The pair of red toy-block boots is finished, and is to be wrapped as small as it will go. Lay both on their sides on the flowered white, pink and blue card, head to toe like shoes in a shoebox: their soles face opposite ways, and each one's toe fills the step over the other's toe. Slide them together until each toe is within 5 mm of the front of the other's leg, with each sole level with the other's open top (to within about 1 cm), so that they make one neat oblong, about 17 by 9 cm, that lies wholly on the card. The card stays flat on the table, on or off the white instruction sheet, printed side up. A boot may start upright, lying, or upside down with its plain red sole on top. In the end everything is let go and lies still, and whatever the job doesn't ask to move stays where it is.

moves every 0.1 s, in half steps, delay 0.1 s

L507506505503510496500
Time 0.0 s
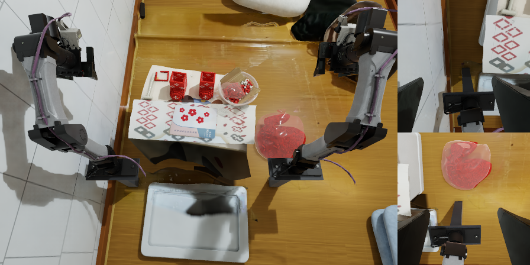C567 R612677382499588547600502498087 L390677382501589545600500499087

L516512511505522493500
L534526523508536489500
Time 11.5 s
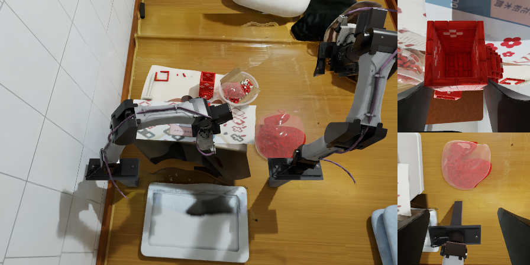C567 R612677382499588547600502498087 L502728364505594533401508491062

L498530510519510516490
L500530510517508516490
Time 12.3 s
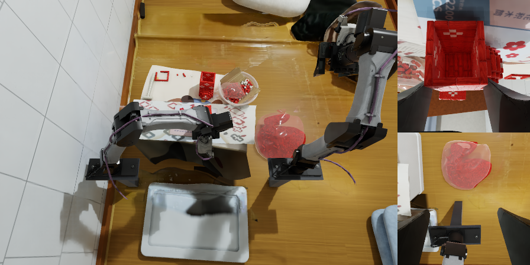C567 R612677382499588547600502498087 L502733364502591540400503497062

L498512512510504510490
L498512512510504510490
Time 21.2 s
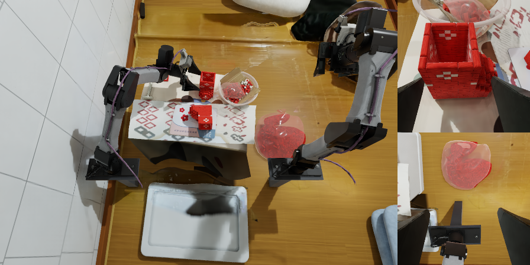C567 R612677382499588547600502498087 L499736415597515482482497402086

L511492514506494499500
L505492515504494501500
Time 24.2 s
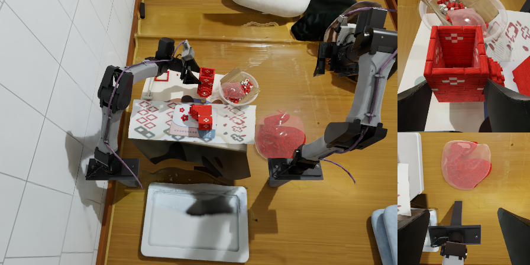C567 R612677382499588547600502498087 L499721415597523488490488401062

L479418472490470520490
L475438469487468524490
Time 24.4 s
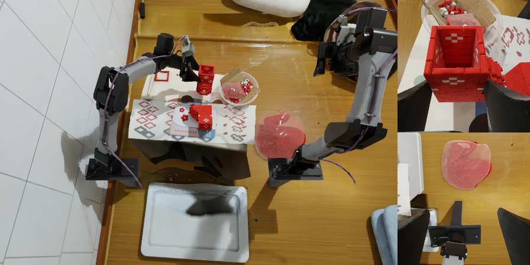C567 R612677382499588547600502498087 L498718413596527491495485401062

L468460463483466527490
L468474463480464529490
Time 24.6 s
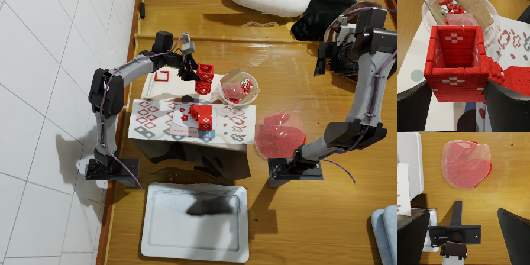C567 R612677382499588547600502498087 L496713410593536497505479402062

L466482463480464529490
L466478463480464529490
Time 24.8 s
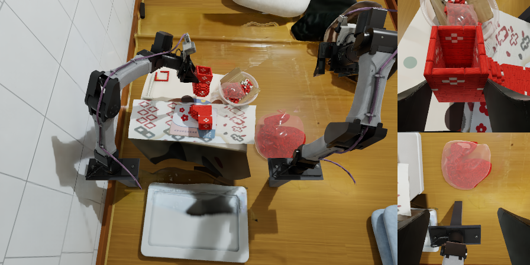C567 R612677382499588547600502498087 L494714406589545502515473405062

L464474463481462527490
L464472463483462527490
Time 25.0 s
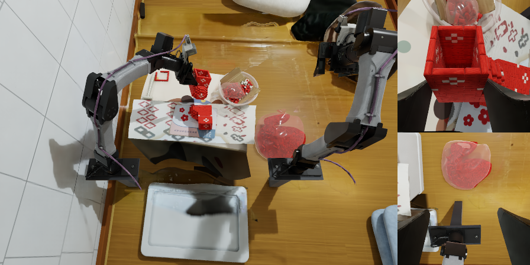C567 R612677382499588547600502498087 L492714403585553505525469408062

L464474463481462527490
L464476463481462527490
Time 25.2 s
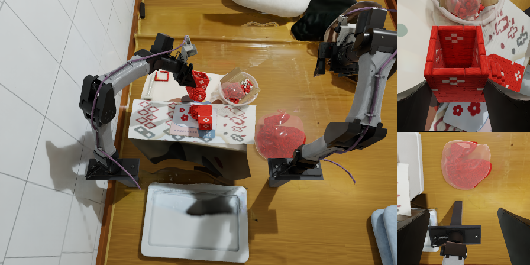C567 R612677382499588547600502498087 L489714399579561508535465413062

L468474465483462527490
L469466470485460526490
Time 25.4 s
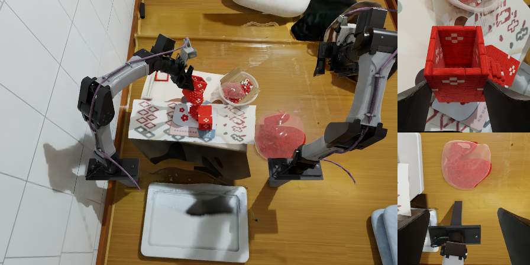C567 R612677382499588547600502498087 L487715396574567508543463418062

L472456474487460524490
L472454474487460524490
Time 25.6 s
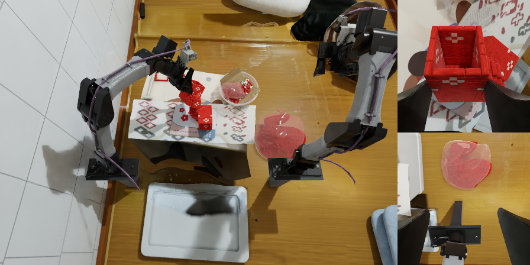C567 R612677382499588547600502498087 L484716393566574509553462424062

L473458472487462524490
L473462472487462524490
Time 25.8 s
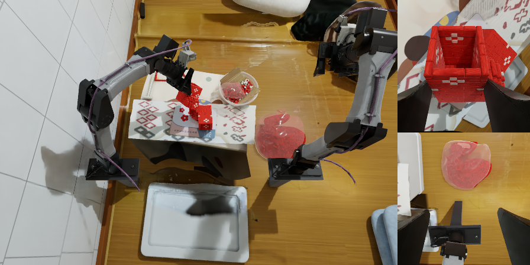C567 R612677382499588547600502498087 L482715390559581509562463431062

L472464474487460524490
L474466477489460524490
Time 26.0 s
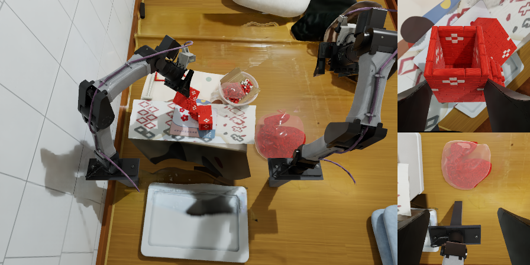C567 R612677382499588547600502498087 L479714386550586508570464439062

L476472477487460524490
L476480477487460526490
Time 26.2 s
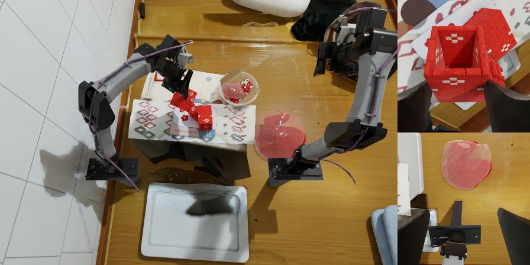C567 R612677382499588547600502498087 L476711382541591507579468448062

L476488477485460528490
L476502479482460529490
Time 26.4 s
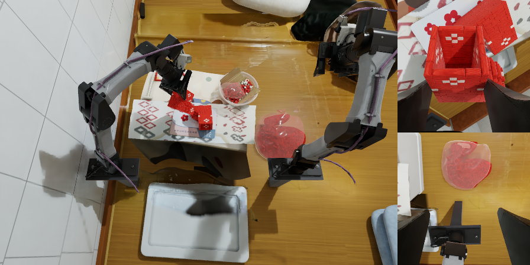C567 R612677382499588547600502498087 L475709379536593506584471454062

L476510477482460531490
L477536479482460529490
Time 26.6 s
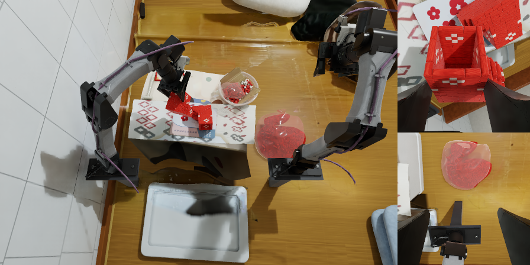C567 R612677382499588547600502498087 L472709376527596502590475463062

L481560482484462530490
L482556486487470524490
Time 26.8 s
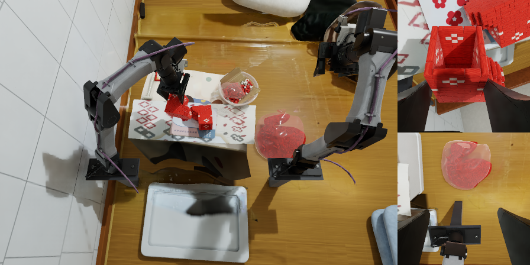C567 R612677382499588547600502498087 L471712375520598499595481474062

L484570489487474526490
L487570493488476522490
